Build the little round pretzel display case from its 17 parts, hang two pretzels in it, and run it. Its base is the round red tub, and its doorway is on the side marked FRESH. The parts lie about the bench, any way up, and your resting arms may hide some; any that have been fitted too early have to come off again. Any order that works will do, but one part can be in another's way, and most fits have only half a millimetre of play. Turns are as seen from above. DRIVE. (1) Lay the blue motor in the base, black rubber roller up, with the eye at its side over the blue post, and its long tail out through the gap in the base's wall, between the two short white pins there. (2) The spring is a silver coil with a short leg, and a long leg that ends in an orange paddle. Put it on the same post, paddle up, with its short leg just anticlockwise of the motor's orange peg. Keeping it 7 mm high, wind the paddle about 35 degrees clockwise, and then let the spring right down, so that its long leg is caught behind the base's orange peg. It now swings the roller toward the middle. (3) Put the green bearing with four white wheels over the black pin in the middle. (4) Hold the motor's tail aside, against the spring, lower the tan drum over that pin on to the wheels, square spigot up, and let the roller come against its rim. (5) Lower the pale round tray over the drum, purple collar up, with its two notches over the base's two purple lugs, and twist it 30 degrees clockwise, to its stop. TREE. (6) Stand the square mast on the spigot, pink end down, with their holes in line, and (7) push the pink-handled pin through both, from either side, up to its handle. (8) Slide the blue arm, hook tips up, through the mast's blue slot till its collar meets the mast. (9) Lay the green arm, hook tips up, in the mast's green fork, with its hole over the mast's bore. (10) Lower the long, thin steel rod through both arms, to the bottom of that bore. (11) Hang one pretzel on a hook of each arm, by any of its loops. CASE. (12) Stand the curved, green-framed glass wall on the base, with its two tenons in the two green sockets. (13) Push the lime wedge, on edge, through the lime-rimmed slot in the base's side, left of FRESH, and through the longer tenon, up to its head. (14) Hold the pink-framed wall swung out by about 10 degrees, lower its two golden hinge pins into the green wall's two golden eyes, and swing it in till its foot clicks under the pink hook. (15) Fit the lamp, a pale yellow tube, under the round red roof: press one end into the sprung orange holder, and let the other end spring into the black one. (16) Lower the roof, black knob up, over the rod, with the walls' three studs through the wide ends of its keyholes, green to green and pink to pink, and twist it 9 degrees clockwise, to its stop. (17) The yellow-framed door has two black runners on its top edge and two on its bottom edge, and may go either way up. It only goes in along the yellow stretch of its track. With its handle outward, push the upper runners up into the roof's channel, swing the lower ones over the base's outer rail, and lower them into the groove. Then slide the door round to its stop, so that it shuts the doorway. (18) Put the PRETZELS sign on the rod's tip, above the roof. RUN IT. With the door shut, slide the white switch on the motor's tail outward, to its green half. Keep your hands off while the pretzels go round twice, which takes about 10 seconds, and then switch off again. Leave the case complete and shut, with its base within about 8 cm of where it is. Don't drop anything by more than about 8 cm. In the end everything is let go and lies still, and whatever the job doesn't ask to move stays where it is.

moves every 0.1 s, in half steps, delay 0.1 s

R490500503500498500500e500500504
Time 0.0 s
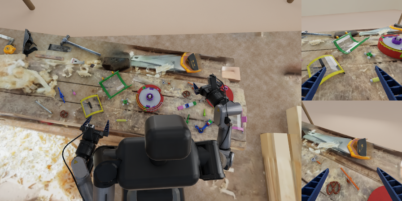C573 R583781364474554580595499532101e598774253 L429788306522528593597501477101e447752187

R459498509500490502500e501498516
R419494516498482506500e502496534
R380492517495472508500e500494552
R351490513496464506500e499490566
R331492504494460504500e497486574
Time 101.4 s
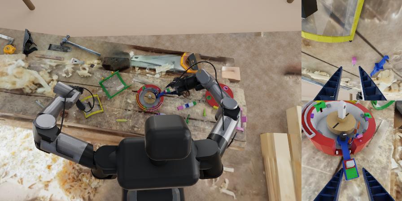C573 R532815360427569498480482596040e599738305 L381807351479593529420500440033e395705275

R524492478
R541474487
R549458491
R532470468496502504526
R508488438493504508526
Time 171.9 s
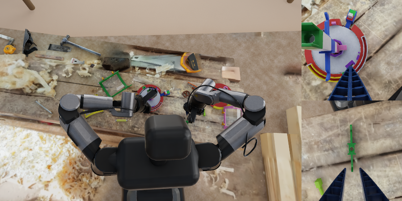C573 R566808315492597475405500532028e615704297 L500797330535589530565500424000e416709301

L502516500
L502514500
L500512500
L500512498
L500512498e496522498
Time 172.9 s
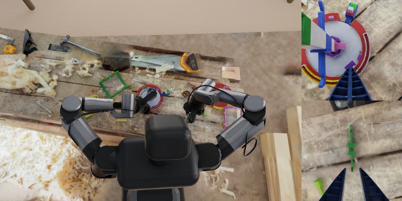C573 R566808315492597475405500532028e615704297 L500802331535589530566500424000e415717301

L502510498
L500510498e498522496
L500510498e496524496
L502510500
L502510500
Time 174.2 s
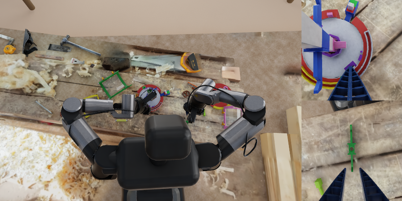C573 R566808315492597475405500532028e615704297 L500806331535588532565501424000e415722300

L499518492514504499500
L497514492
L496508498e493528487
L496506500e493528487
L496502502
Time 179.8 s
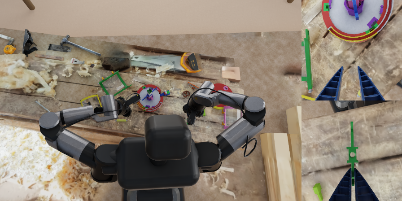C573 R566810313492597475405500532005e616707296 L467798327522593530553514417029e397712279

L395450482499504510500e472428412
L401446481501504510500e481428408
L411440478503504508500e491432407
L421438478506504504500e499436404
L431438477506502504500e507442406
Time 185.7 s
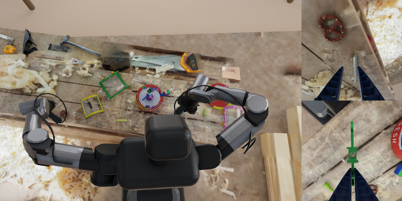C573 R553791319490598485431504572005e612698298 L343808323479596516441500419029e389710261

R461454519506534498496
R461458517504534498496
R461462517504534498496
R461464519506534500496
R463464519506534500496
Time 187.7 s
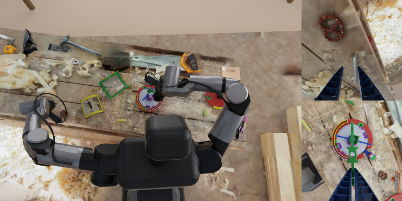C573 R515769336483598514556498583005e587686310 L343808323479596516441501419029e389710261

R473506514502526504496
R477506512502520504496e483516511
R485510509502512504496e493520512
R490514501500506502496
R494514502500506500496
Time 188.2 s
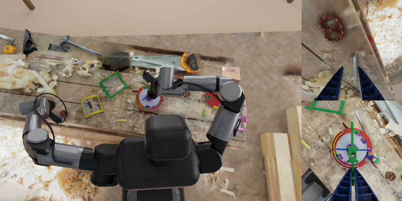C573 R510770339483597519570499571005e582688312 L343808323479596516441501419029e389710261

R494512502
R496514502500504502496
R496514504
R500512502500502500496
R500506500
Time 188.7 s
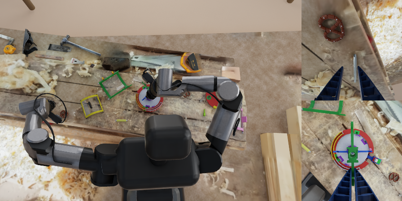C573 R508773340482597519573500568005e581690313 L343808323479596516441501419029e389710261

hold
hold
hold
R500504500
R500508498
R502512498
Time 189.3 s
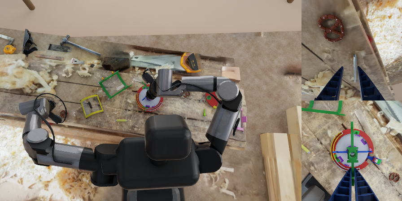C573 R508774340482597519573500568005e581690313 L343808323479596516441501419029e389710261

R502514498
R500514500
R500514500
R500512500
R500512500
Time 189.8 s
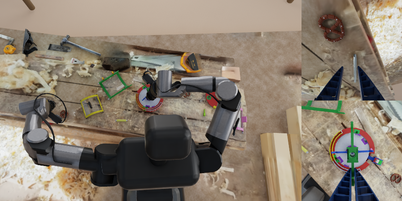C573 R508777340482597519573500568005e581691313 L343808323479596516441501419029e389710261

R500512500
R500512498
R500506498
hold
hold
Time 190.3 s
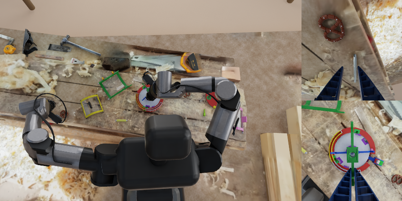C573 R508779340482596520573500568005e581692314 L343808323479596516441501419029e389710261

hold
R502504498
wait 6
L490502501507500511500
L480504503515500521500
L474508494514500525500
L474508494514498525500
L482514497509500515500
L488518499502502506500
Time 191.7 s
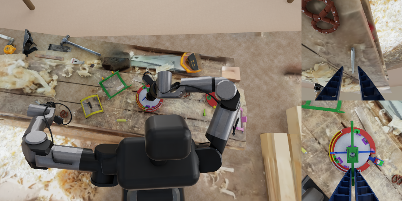C573 R508779340482596520573500568005e581692314 L338809325462589528442501419029e389708258

L488518501502498504500
L490516503
L490514501502500504500
L490512501
L494514500
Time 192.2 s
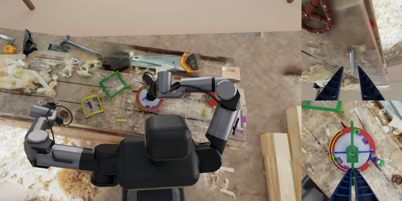C573 R508779340482596520573500568005e581692314 L335812326459586530442501418029e389711259

L494512500
L494512500
L494510500
L494510500
L496508500
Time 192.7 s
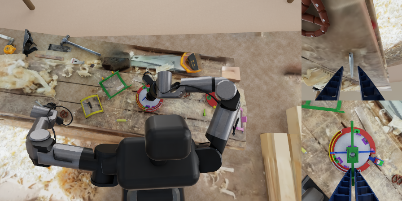C573 R508779340482596520573500568005e581692314 L334815326459586530442500418029e389713260

L496506500
L496506500
L496506500
L496508500
L496508500
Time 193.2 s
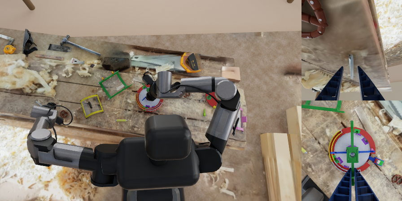C573 R508779340482596520573500568005e581692314 L333817327459586530442500418029e389715261

L496508500
L496508500
L496508500
L496508500
L496506498
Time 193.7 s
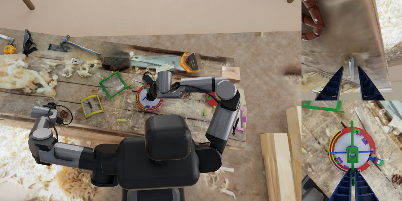C573 R508779340482596520573500568005e581692314 L333818327459586530442500418029e389717262

L496502498
hold
hold
hold
hold
L500500498498500500471
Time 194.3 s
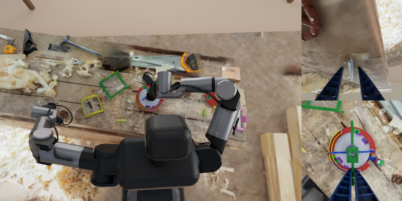C573 R508779340482596519573500568005e581692314 L332819327459586529442500418029e389718262

L500500500498500500471
L500500500500500500484
L500500500500500500493
L500500500500500500493
L500500500500500500493
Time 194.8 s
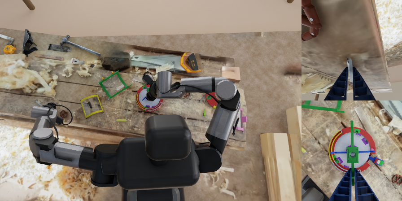C573 R508779340482596519573500568005e581692314 L332819327459586529442500418008e389718262

L500490500
L500480500
L498472500
L498470502
L498470504
L498470504
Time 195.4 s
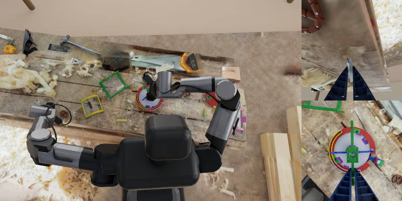C573 R508779340482596519573500568005e581692314 L332815326459587528442500418008e389714261

L500482504
L500492504
L500496504
L500496504
L500496504
L500496504
L498498502
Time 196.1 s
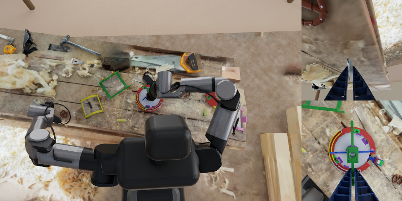C573 R508779340482596519573500568005e581692314 L332812327459587529442500418008e389712260

L498498502
hold
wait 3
R500500500500502500517
R500500500500502500517
R498498502500500502513
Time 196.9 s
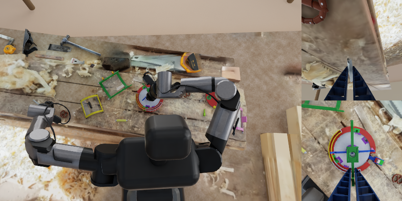C573 R509780339483597519574500568013e581692314 L332812327459587529442500418008e389712260

R498494502
R498496502
R498496502
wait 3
R502484498
R504470494
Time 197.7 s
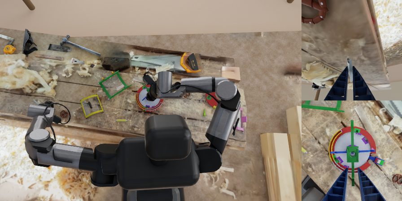C573 R509779340482597519574500568020e581692314 L332812327459587529442500418008e389712260

R509452493
R511440489
R506458494502500500540
R502484500502500500540
R502500500500500498540
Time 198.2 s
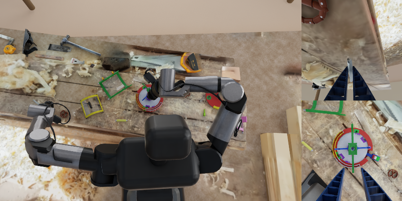C573 R510769338482596519574501568034e584687311 L332812327459587529442500418008e389712260

R502500500500500498523
R500500498500500500510e502510504
Re504510502
hold
hold
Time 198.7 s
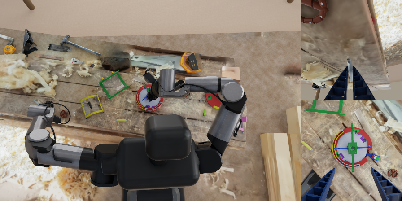C573 R510769338482596519574500568075e585688311 L332812327459587529442500418008e389712260

hold
R515498519500502500500e510512501
R544492551498508498500e528528502
R556492558498514498500e532530500
R532498532498510500500e518518499
R508500507
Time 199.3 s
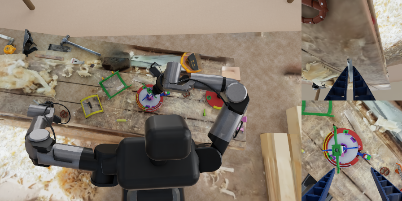C573 R518768345484597520577500564075e588692311 L332812327459587529442500418008e389712260

hold
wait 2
R521520516496506500500e508512501
R577576546486520497500e526544502
R654646565475536490500e546578499
R717692552469544482500e557594492
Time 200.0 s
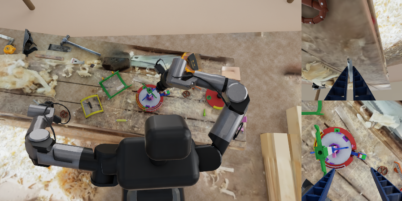C573 R523773350485597517580502560075e591696311 L332812327459587529442500418008e389712260

R729688517471540480500e555588482
R671630492481528485500e539560483
R579558490490512493500e519526491
R516512497
hold
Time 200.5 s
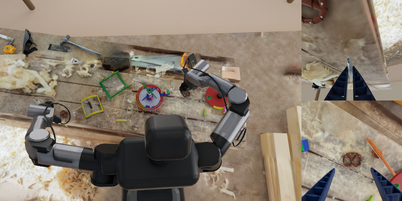C573 R566807356500600500593500537075e601712309 L332812327459587529442500418008e389712260

hold
hold
L513500509502498496493e500500502
L548496536509488485493e501498510
L599490573516478467493e505496520
L653476607522472451493e508496529
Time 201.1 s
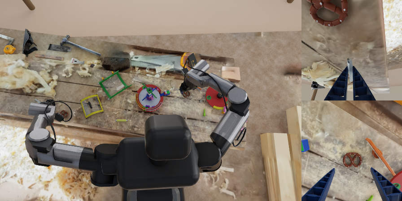C573 R566807356500600500593500537075e601712309 L335811329462588529446504416008e389712261

L699454627523468437493e512492535
L745426630519470427493e515486541
L778394616512476423493e517478543
L801364586500484422493e521474546
L679408543499496456493e514484527
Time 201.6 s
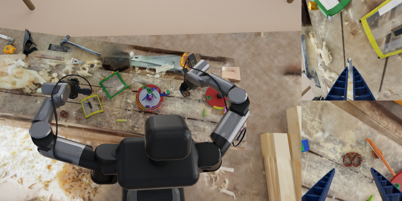C573 R566807356500600500593500537075e601712309 L397794359512592537491538408008e393709271

L675396519495504458493e514480525
L724364480480504444493e520472530
L761322463478514442493e525464536
L710338431477518458493e522466528
L658366419478520470493e519470521
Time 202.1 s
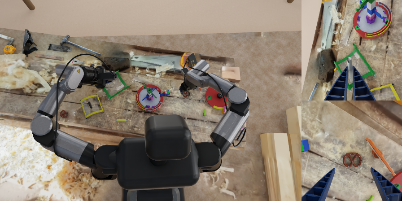C573 R566807356500600500593500537075e601712309 L453761356554581522503524403008e397702278

L610402426483518481493e515476515
L560444452491512491493e509484509
L524478480496506498493e506492504
L504496496
hold
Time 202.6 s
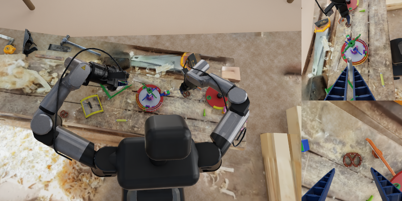C573 R566807356500600500593500537075e601712309 L473743343565575507495514401008e400698282

hold
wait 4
L520504501496502494493e505506510
L568512505489508479493e519522535
L618522510483512463493e538540561
L637528512479510456493e549550570
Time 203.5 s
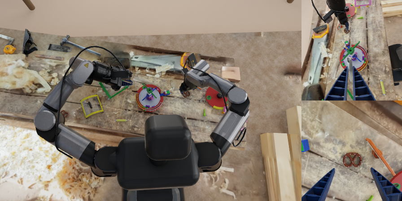C573 R566807356500600500593500537075e601712309 L483744344573568501492510401008e403700286

L624530511481506463493e550550562
L582522508486502477493e537536541
L534512504493500491493e517516517
L506502504
hold
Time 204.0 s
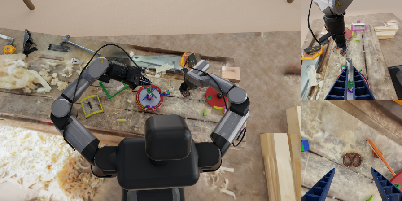C573 R566807356500600500593500537075e601712309 L504748346586550491489500401008e411709297

hold
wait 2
L498502502
L496506502500502500493
L496508502
L496508502498502502493
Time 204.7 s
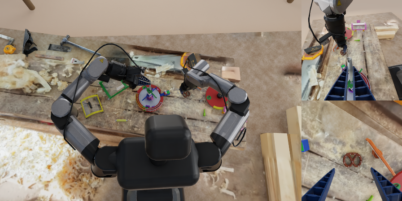C573 R566807356500600500593500537075e601712309 L504749346586550490489500401008e412709297

L496506500
L498506500
L500508500
L500510500
L498510500
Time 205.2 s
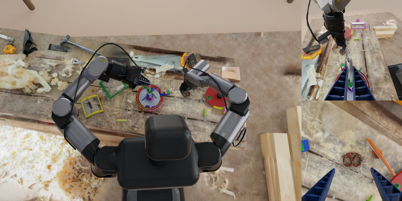C573 R566807356500600500593500537075e601712309 L503750346586550489488499401008e412710298

L498510500
L500510500
L500508500
L500508500
L498508500
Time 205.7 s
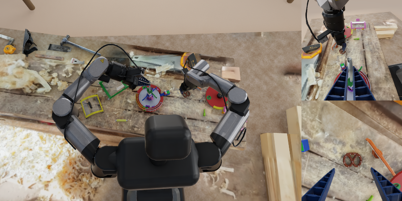C573 R566807356500600500593500537075e601712309 L503752346586550489488499401008e412711298

L498510500
L500508500
L500504500
hold
hold
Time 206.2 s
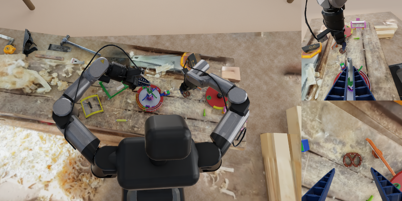C573 R566807356500600500593500537075e601712309 L503753346586550489488499401008e412711298

hold
L500514500
L500526500
L500532500
L498530500
L498518500
L498518502
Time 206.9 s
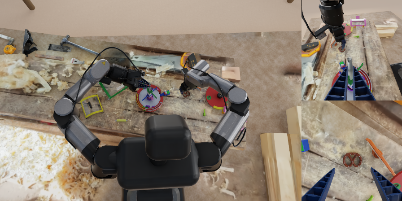C573 R566807356500600500593500537075e601712309 L503759346586550489488499401008e412714298

L500520502
L500520500
L500518500
L500518500
L498518500
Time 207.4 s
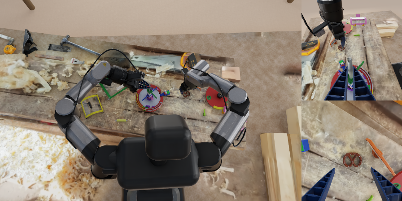C573 R566807356500600500593500537075e601712309 L503763346586550489488499401008e412716298

L498514502
L500512502
L500512502
L500512500
L498512500
